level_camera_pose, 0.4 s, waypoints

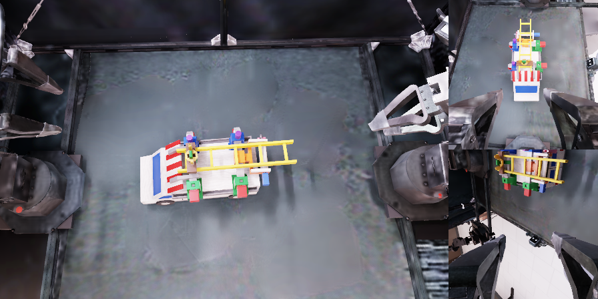R 247 453 199, -71 71 -1, 70 70 12, 49. L -227 399 201, 68 73 8, 10 2 -99, 53. Camera 822, 1 94 34, 100 -1 0
R562613300429571499570570512049 L443600300568573508510502401053

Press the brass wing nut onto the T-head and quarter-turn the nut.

done
